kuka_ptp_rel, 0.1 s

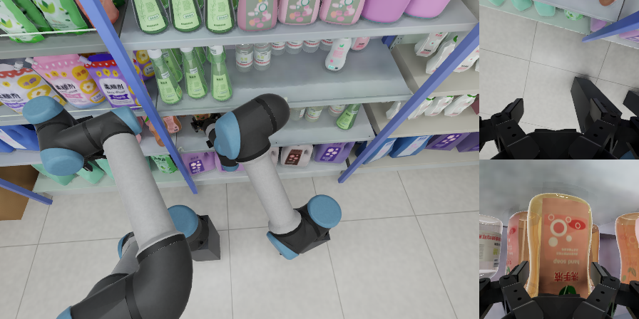R joints -149 -47 119 -230 -96 183, 527 188 97, 85 37 -38, -40 92 0, 78. L joints -155 -120 117 -86 -89 11, 189 490 301, -2 0 -100, 25 -97 -1, 85. Camera -199 38 1029, 45 -1 -89, -7 -100 -2

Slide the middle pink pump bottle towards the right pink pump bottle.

R: PTP_REL {A1 -0.48, A2 -0.86, A3 2.00, A4 -1.08, A5 -0.21, A6 0.07}
R: GRIP(38.2)
